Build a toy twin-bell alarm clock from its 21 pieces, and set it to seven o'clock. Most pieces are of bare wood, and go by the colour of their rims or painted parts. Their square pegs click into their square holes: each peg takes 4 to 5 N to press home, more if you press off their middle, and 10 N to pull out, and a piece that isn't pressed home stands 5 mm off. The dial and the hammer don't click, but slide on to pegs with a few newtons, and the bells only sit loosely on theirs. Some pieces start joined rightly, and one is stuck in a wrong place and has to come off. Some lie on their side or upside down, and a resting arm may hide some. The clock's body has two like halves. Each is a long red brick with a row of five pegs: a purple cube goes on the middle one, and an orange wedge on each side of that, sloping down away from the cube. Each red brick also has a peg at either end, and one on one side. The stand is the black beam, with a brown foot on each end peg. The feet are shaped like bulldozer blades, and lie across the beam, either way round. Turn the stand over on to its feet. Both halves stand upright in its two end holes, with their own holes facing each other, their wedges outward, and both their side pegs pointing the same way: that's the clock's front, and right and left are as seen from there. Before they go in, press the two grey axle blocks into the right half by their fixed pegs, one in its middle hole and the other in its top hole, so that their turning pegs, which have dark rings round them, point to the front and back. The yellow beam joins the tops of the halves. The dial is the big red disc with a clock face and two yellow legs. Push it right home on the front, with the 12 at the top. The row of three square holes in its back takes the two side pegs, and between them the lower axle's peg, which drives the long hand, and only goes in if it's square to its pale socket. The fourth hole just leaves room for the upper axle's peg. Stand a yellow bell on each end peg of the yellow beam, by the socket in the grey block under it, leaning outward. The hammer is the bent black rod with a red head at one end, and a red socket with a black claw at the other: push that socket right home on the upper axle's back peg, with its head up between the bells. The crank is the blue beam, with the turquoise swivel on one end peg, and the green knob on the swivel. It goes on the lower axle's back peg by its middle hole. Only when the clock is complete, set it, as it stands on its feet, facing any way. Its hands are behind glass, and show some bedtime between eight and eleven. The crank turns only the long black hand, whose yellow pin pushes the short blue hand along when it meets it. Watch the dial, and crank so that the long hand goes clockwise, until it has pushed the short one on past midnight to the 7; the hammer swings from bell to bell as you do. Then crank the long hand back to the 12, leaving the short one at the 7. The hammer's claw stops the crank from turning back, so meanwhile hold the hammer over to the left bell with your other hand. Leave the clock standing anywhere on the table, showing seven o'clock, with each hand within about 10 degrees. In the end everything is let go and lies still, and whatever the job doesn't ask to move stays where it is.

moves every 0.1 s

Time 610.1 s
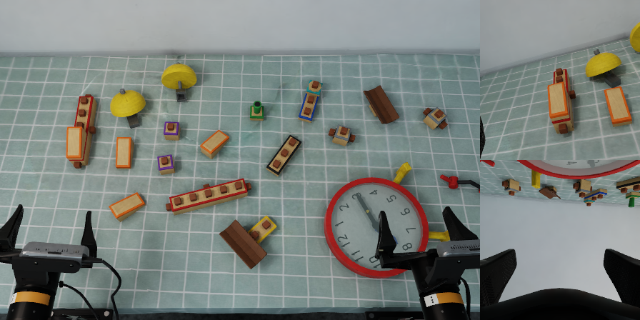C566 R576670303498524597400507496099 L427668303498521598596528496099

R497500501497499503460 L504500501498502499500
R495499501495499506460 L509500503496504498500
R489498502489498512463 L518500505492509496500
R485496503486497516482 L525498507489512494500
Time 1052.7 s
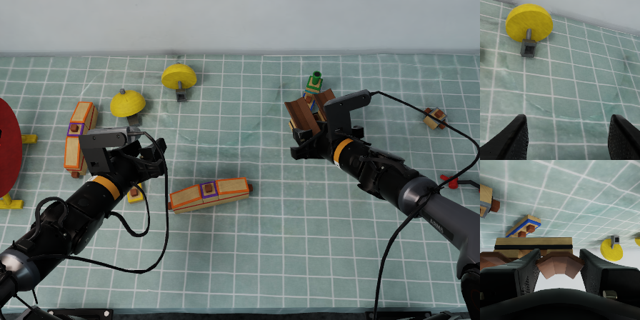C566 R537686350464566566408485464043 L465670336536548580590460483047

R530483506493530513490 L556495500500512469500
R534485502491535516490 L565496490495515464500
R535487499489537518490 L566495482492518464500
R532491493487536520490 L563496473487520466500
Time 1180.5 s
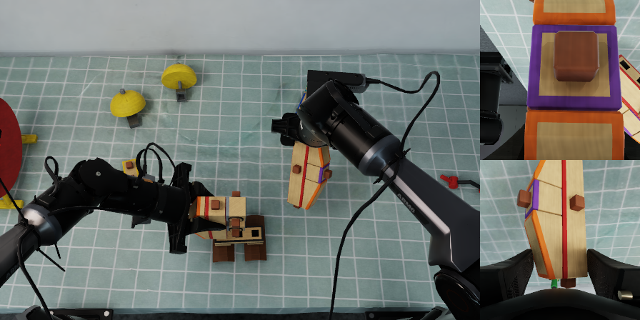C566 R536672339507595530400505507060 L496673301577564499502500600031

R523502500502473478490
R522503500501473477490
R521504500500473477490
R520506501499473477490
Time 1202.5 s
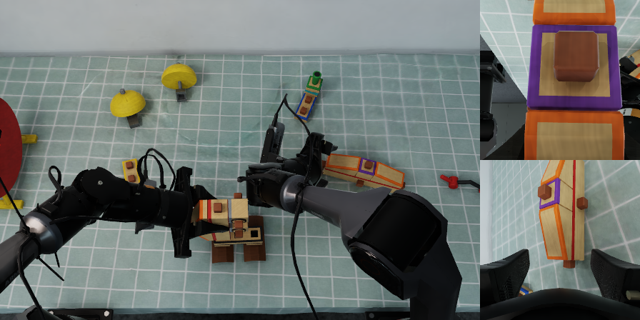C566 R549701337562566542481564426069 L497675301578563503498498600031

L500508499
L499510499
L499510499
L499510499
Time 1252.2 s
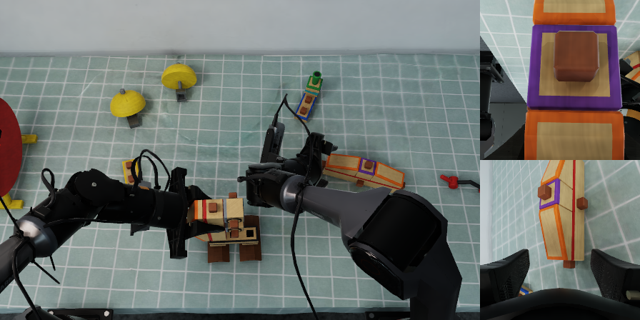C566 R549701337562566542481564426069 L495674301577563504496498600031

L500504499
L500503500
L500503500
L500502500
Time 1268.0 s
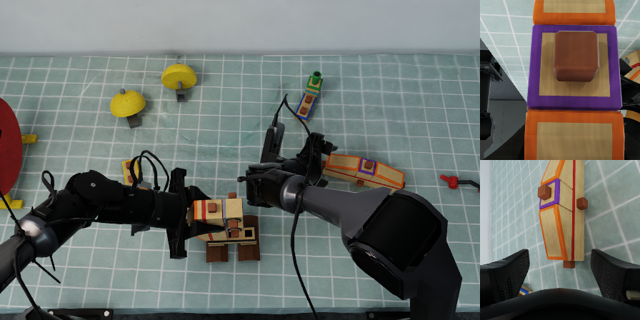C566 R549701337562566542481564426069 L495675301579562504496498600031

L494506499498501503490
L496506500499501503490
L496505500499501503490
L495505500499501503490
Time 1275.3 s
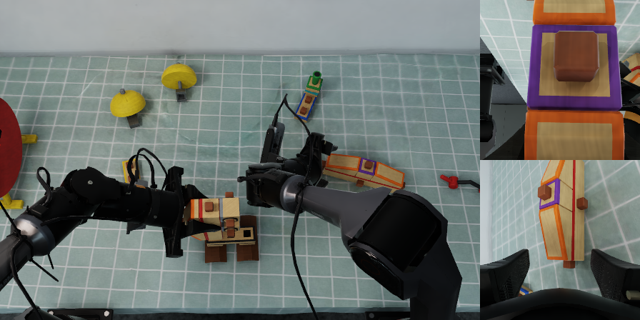C566 R549701337562566542481564426069 L493674301577564504497498600031

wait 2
L500499499
L499500499500499499490
L498500499
L498501499
L498502499
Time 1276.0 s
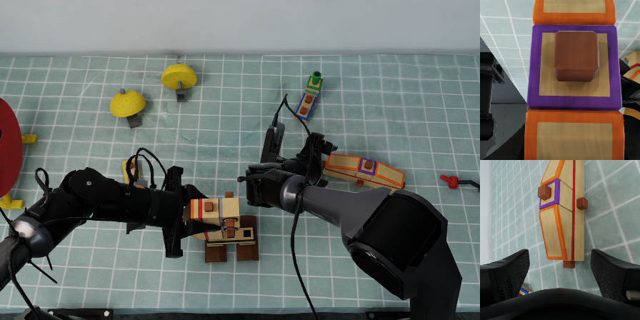C566 R549701337562566542481564426069 L493674301577563504497497600031

L498503498
L499503498
L499503498
L499503499
L499503499
L499503499
L499503499
L499503499
L499502499
hold
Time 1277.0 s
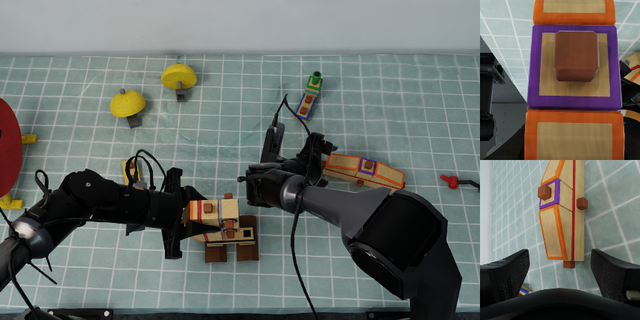C566 R549701337562566542481564426069 L493674301578563504496498600031

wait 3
L500501499
L500502499
L500503499
L500503500
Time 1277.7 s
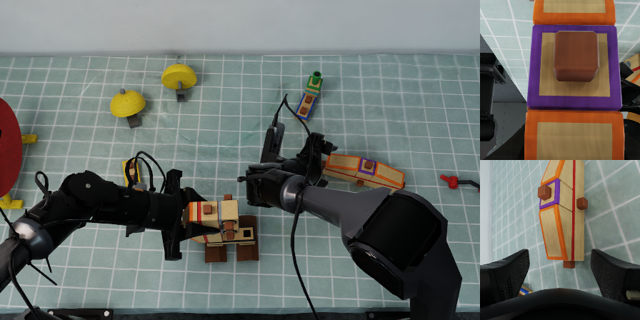C566 R549701337562566542481564426069 L493675300578563504496499600031

L500503500
L500503501
L500503501
L499504501
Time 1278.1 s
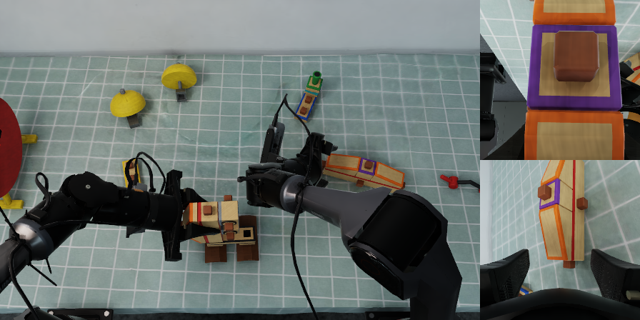C566 R549701337562566542481564426069 L493675300578562504496498600031

L499506501
L499508501
L499507501
L499507501
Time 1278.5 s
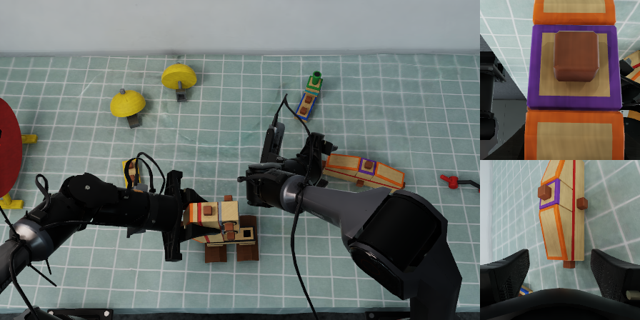C566 R549701337562566542481564426069 L493675300579562504496498600031

L499507501
L499507501
L499507501
L499507501
L499507501
L498507501
L498506501
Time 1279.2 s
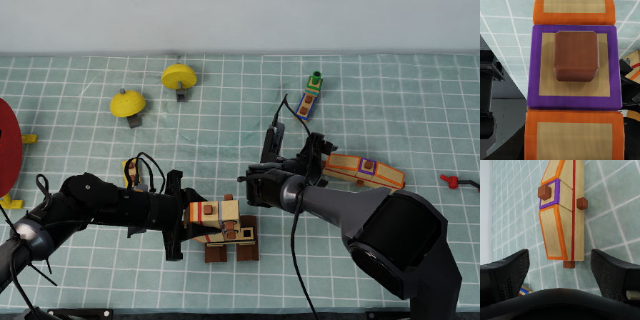C566 R549701337562566542481564426069 L493675300579561505496498600031

L498506500
L498506499
L498506499
L498506499
L498506499
L498506499
L499506499
L498505499
L497505499
L497505499
L496505499
L496505500
L495505500
L494506500
L494506500
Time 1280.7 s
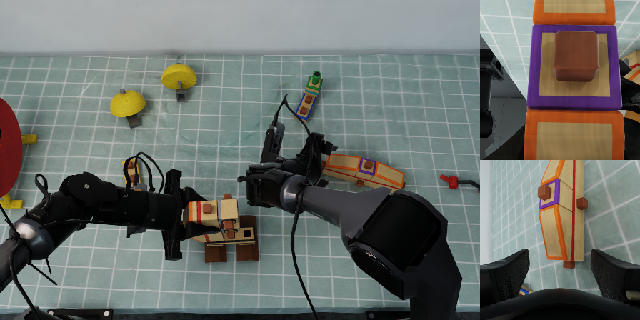C566 R549701337562566542481564426069 L493675300579561505495499600031

L495506499
L495506499
L496506499
L496506499
L496505499
L496505499
L496506499
L496506499
L496506499
L496505499
L496505499
L496505499
L496505499
L496505498
L496505498
L496505498
L495505497
L495505497
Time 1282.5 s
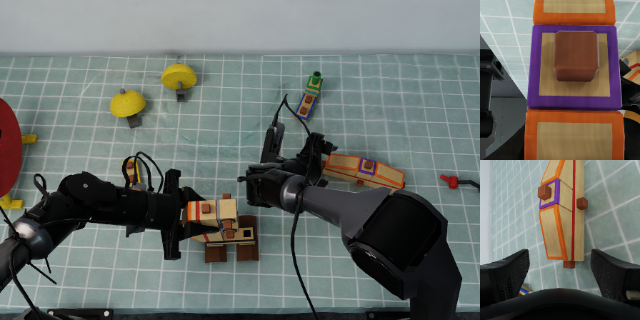C566 R549701337562566542481564426069 L493675301579561504495499600031

L495505497
L495505497
L495505497
L496505496
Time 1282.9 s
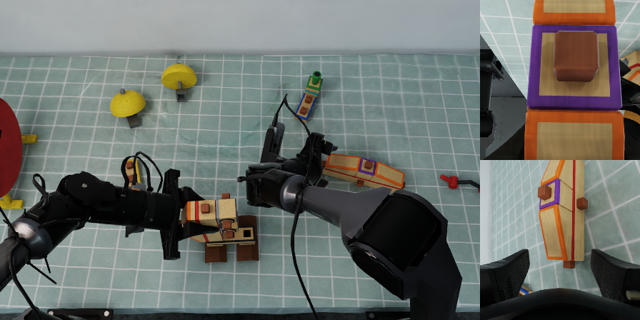C566 R549701337562566542481564426069 L492675301579561504495499600031

L496505496
L496505496
L496505496
L496505496
L496505496
L496505496
L496504495
L496505494
L495505494
L495505493
L496504493
L499499496
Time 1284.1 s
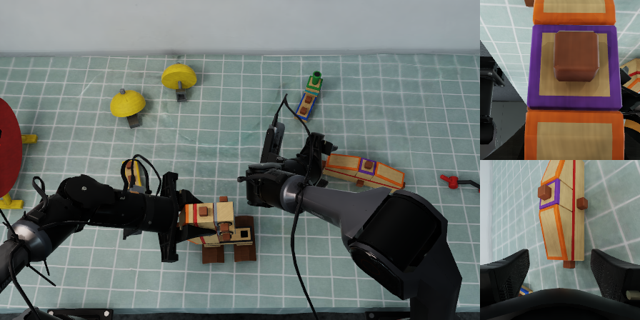C566 R549701337562566542481564426069 L491677300578562505495499600031

L499498496
L499498496
L499499496
L499498496
L499498496
L499498496
L499499496
L499498496
L499498496
L499499496
L500499497
L500499497
L500499497
L499499497
L499499497
L500499497
L500499497
L500499497
L499499497
L499499497
L500499497
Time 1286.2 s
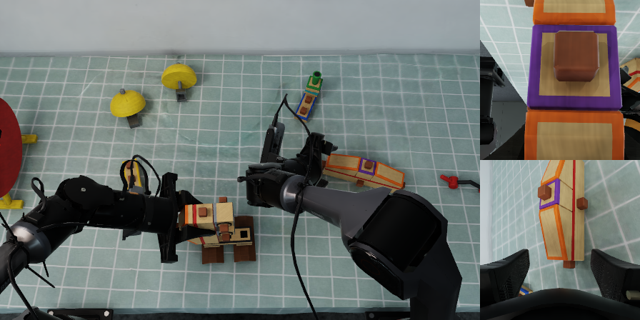C566 R549701337562566542481564426069 L491677300578562505495498600031

L500499497
L500499497
L500499498
L499506499498501502490
L498514500497500503490
L496519498496500505490
L494523496496501506490
L493525494495501507490
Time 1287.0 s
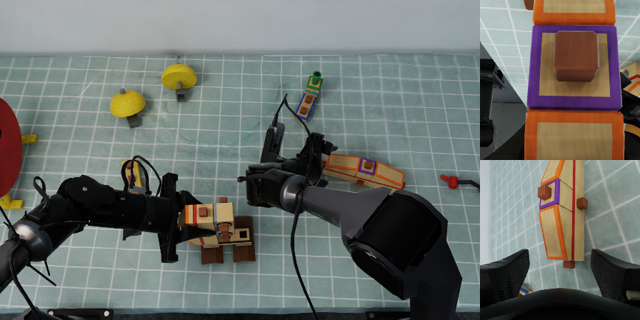C566 R549701337562566542481564426069 L491678300578563504495499600031

L491529492495501508490
L492527493495501508490
L492526494495501508490
L492526493495501508490
L492526493495501508490
L495516497498501505490
L499505499499501502490
L502499501501500500490
L503494502501500498490
L503496502
L502499501
L502499502
L502499502
L502499502
L502499502
L502499502
L502499503
L502499502
L502499502
R504497499501503501490 L502499502500500500539
R508496497501507504490 L502499502500500500539
R514493494502513508494 L497494502500500500532
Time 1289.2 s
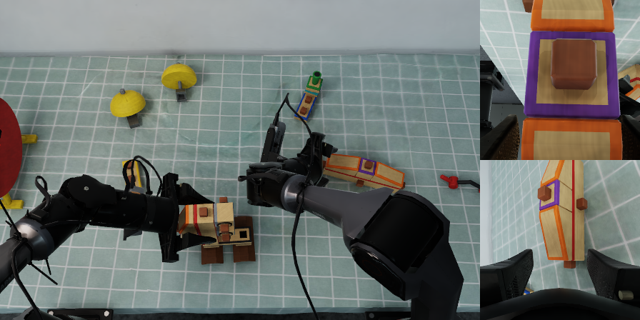C566 R549700336562567541477564427060 L491679300577564504495500600062

R519491492503519512500 L492488501501500499512
R525490488504526516500 L486475501
R528489485504530519500 L483461501502500497500
R527490482504533521500 L487443501503500498500
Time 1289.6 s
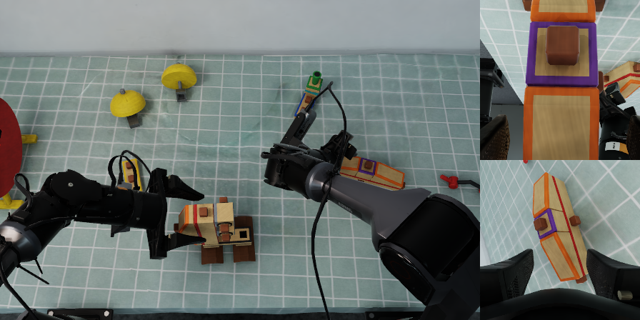C566 R557696333558577527447561441060 L486673301577564505494499600069

R524491481504534522500 L491432501505500499500
R519493481505534522500 L496431506511504503500
R516494482505534522500 L498436510517509506500
R512495484505534522500 L500454516522515508500
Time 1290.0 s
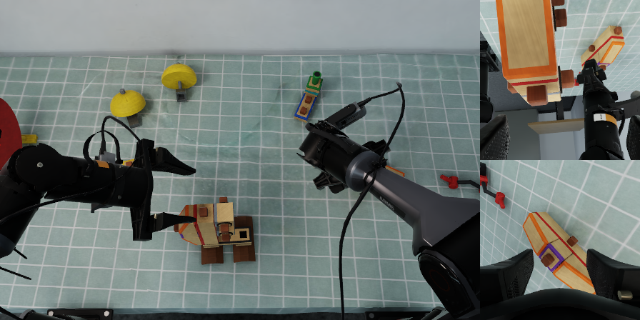C566 R564692327547588511417548471060 L485653305575565510500485599069

R508495486505534522500 L502470519525519509500
R504496488506534522500 L503485523525522510500
R502496490506534522500 L504492526525524511500
R499497493506534522500 L505508527522526511500
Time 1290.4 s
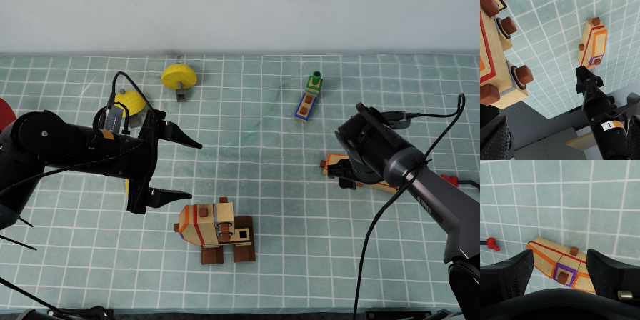C566 R567689322529596500405529509060 L485649314570570511525461589069

R497497497506534522500 L505522527520528511500
R495498501506535522500 L504534519511524508500
R494498504507535522500 L503539511505520506500
R493499509507536521500 L502533505501513503500
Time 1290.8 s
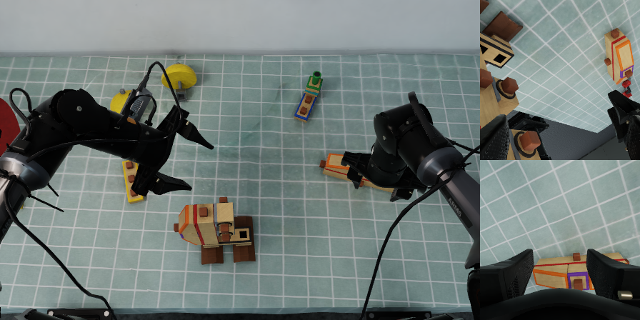C566 R567688318507599493412510547060 L486662320565576501550456575069

R493500513507536520500 L501529501499509501500
R493501519507536519500 L501519499498506500500
R494501524507537519500 L501511499499503499500
R495503529507538518500 L502503500
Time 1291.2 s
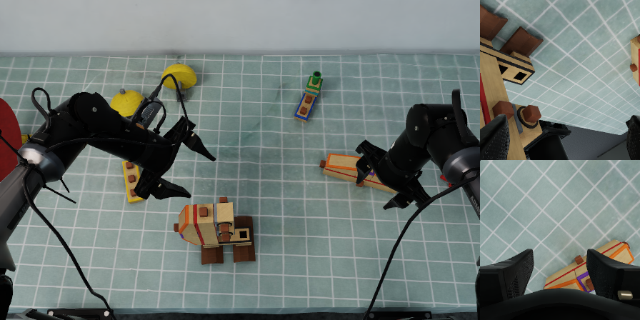C566 R566688318486599491437498578060 L486670319562578494557460572069

R497505532506539517500 L503498500
R500509536505539516500 L503496501
R504513539505540515500 L503495501
R507515543504541513500 L503495501
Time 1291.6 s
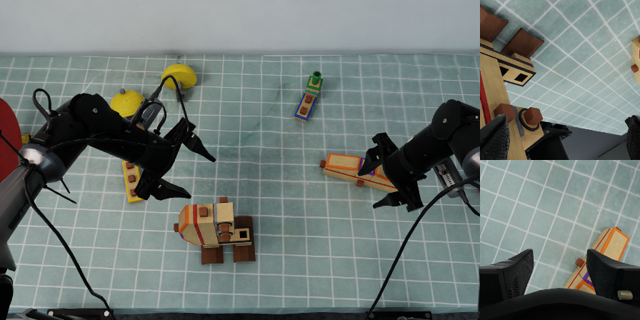C566 R565689320465593492473498596060 L486670319563578494557459571069

R511517547505542512500 L503495501
R514518549506540509500 L503495501
R517519551507537506500 L502495501
R517523551509532502500 L502496500
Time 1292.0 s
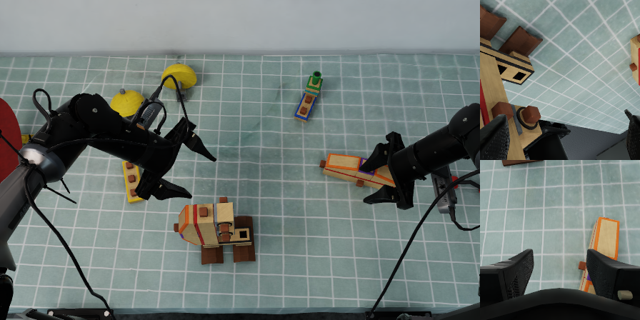C566 R564692323448585495506509599060 L486670319563577494556459572069

R518526551511529498500 L501497500
R517527547513523494500 L501497500
R517526544513518491500 L501497500
R519521541514515490500 L501497500
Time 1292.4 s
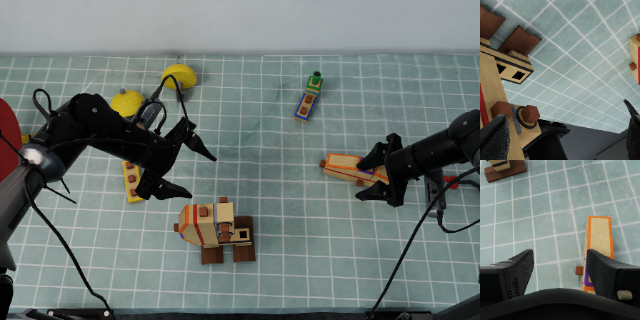C566 R563695325443582499517513598059 L486670319563577494556459572069

R521519540514514489500 L501497500
R522519539514513489500 L501497500
R522518539514513488500 L500497501
R522518539514512488500 L500498500
R522518539514512488500 L500498500
R523518539514513488500 L500498500
R523518539514513488500
R523518539514513488500
R523518539514513488500
R523518539514513488500
R523518538514512488500
R523518538514512488500
R523518538514512488500
R522518538514512488500
R522518538514512488500
R523518538514512488500
R523518538514512488500
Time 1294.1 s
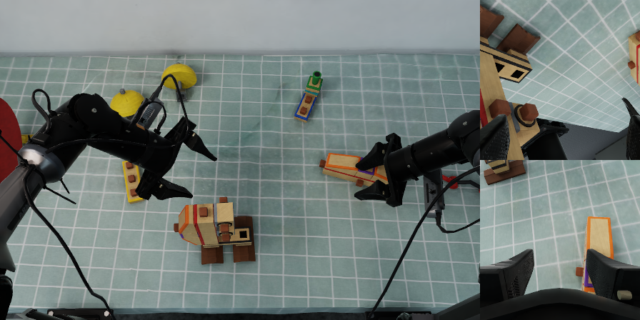C566 R563695325442582499518513598059 L487669319564577495556458572069

R523518538514512488500
R527520545516514486500
R531523551519516485500
R537525560521518482500
R544528567524520480500
R546529566523520479500
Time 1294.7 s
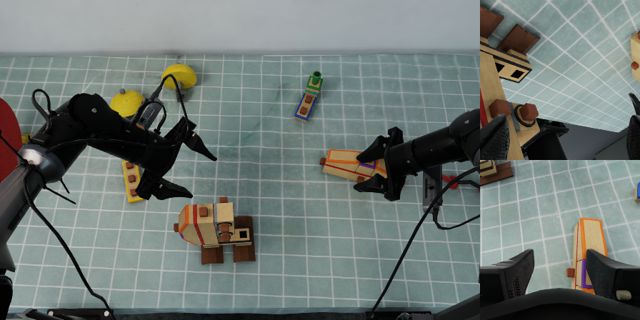C566 R563694332443582509523505597058 L487669319564577495556458572069

R546530561521519478500
R542529545515516481500
R536526530510513484500
R532521522508510487500
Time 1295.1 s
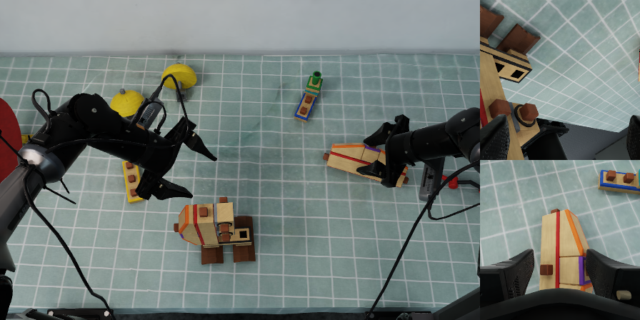C566 R568699340452585521531495595058 L487669319564577495556458572069

R529517520508509488500
R527513522509509488500
R526508526511509488500
R527506528512509488500
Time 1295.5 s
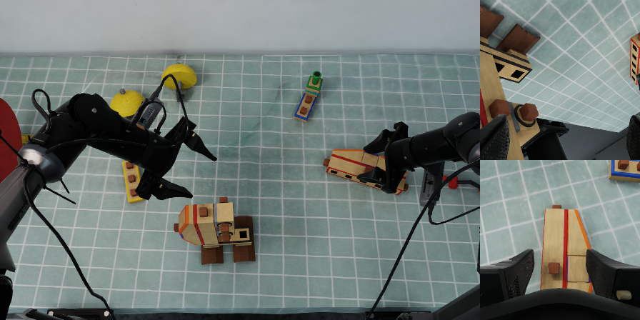C566 R569702337452586517531498595058 L487669319564577495556458572069

R526505529512509488500
R526505529512509488500
R526505530512509488500
R526505530512509489500
R526505530513509489500
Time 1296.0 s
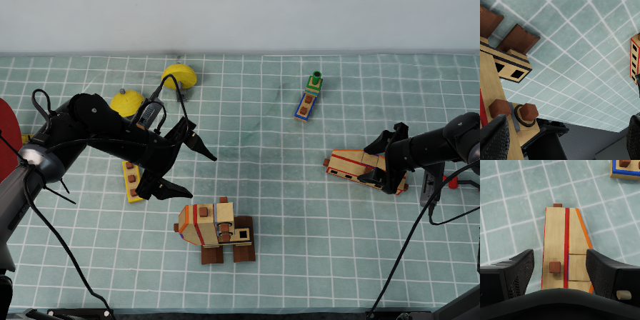C566 R569702337452586517531498595058 L487669319564577495556458572069

R526504530513509489500
R526504530513509488500
R526504530513509489500
R526504531513509489500
R526504530513509488500
R526504530513509489500
R526504531513509489500
R526504530513509489500
R526504530513509489500
R526504530513509488500
R526504530513509489500
R526504531513509489500
R526504531513509489500
R526504531513509489500
R525504530513509489500
R526504531513509489500
R526504531513509488500
R526504531513509489500
R531503532512510489540
R536503533512510489540
R543502534512511489525
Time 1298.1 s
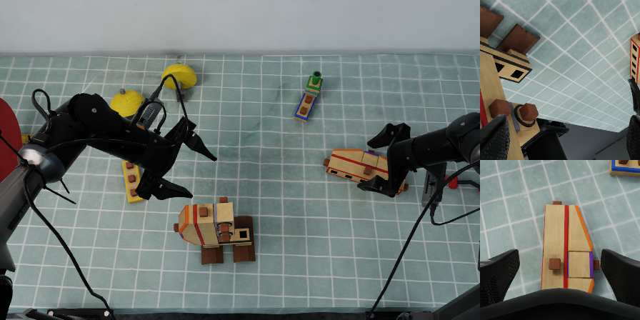C566 R570702337452586517532500595095 L487669319564577495556458572069

R547500535513511488506
R545501534513511488500
R541501533513510488500
R535503532513509488500
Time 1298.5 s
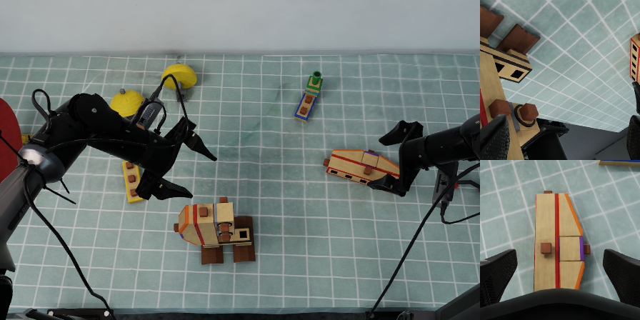C566 R575701338452586518535500594098 L487669319564577495556458572069

R531503532513508487500
R529503532513508487500
R529503532513508487500
R528503531513508488500
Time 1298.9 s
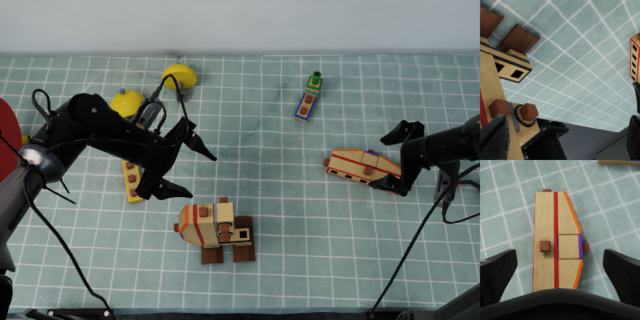C566 R576701338452586518535500594098 L487669319564577495556458572069

R528503531513508488500
R528503531513508487500
R528503532513508487500
R528503532513508488500
R528503532513508488500
R528503531513508488500
R529503532513508487500
R529503532513508487500
R528503532513509487500
R528503531513509488500
R528503531513508488500
R528503531513508488500
R528503531513509488500
R528503532513509488500
R528503532513509488500
R528503532513509488500
R528503532513509488500
R528503532513509487500
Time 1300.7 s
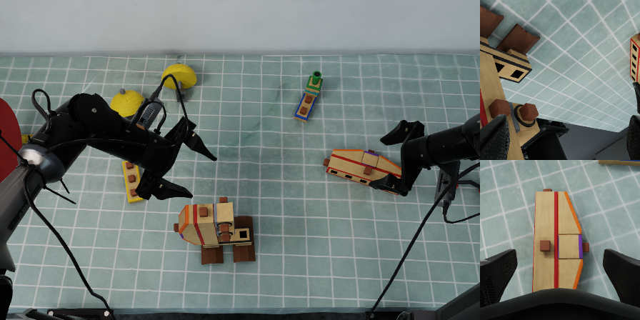C566 R576701338452586518535500594098 L487669319564577495556458572069

R528503531513509488500
R525503528512508489500
R523503526511507489500
R523503525511507490500
R523503525511507490500
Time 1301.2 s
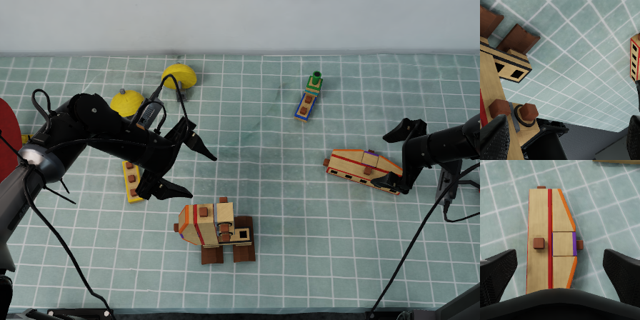C566 R577701339454586520535498594098 L487669319564577495556458572069

R522503525510507490500
R522503525510507490500
R522503525510508490500
R522502525510507490500
R522502525510507490500
R522502525510507490500
R521503524510507490500
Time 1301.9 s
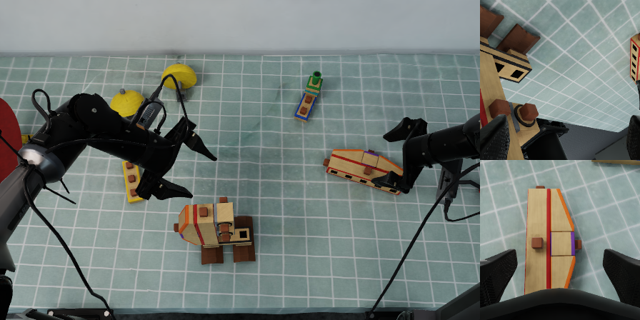C566 R578701340454586520535497594098 L487669319564577495556458572069

R521503524510507490500
R521503524510507490500
R521503524510507490500
R521503524510507490500
R520503522509507491500
R518502519508506492500
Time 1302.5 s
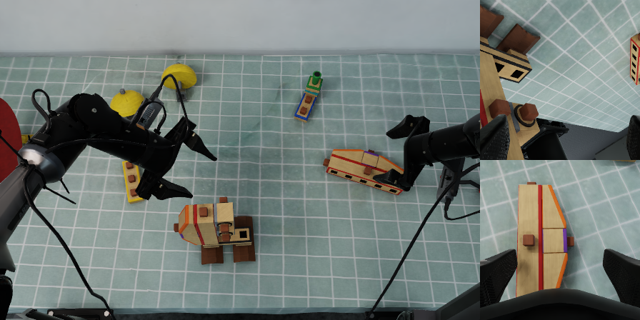C566 R579702342457587523537493593098 L487669319564577495556458572069

R515502516507505493500
R513502514506505494500
R513501514506505494500
R513501514506504494500
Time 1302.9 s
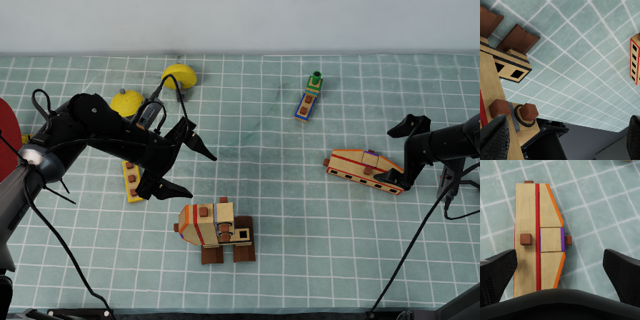C566 R580702342458587524537493592098 L487669319564577495556458572069

R513502514506504494500
R513502514506504494500
R513501514506505494500
R513501514506505494500
R512501513506504494500
R512501513506504494500
R512501513506504494500
R512501513505504495500
R512501513505504494500
R512501513506504494500
R512501513506504494500
R512501513506504495500
R510502511504504495500
R508502509503503496500
R506502507502502497500
R504503505502501498500
R503503505501501498500
R503503505501501498500
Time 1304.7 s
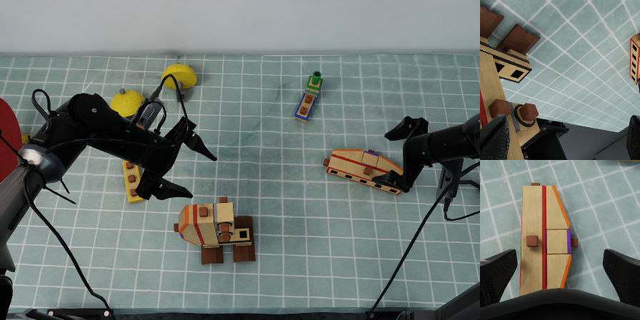C566 R578702341455587521536496593098 L487669319564577495556458572069

R504503505502501498500
R505505509503502497500
R505508511504503496500
R505510513504503495500
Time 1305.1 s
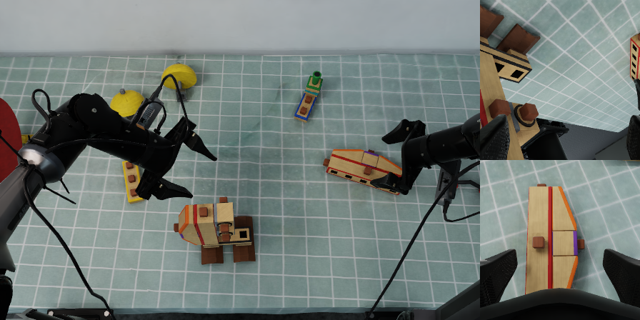C566 R577703339453586518535499594098 L487669319564577495556458572069

R505509514505503495500
R505510515505504495500
R506511515506504495500
R506512515506504495500
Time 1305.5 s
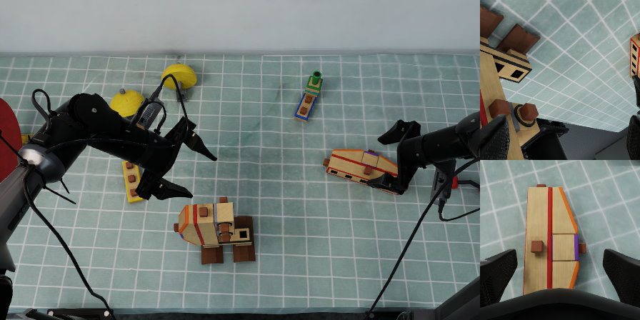C566 R576705340453586518534500594098 L487669319564577495556458572069

R506512514506504495500
R505512514505504495500
R507510513505504495500
R507510513505504495500
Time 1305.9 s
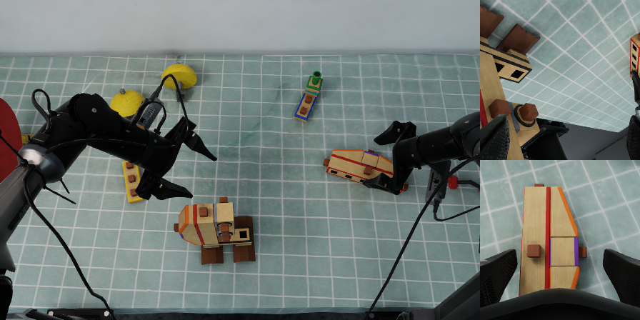C566 R575707341453586518534499594098 L487669319564577495556458572069

R507511513505504495500
R506512513505504495500
R506512513505504495500
R506511513505504494500
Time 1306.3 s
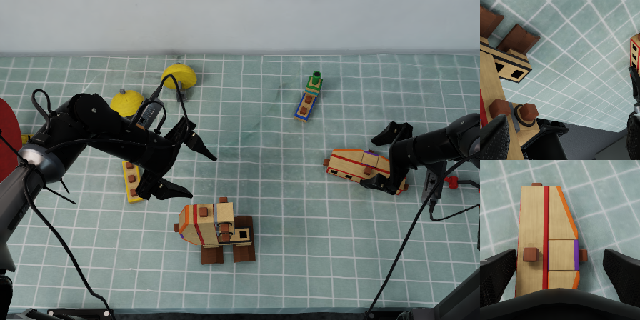C566 R574709342453586518534499594098 L487669319564577495556458572069

R507510512505504494500
R508508512505504494500
R509507511505504495500
R510506511505504495500
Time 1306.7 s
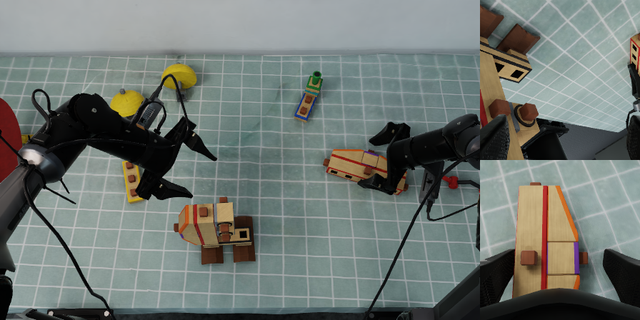C566 R573710342453586518534499594098 L487669319564577495556458572069

R510505511505504495500
R510505510504504495500
R510505510504504495500
R509505510504504495500
R509505511505504495500
R510505511505504495500
R510505510504504495500
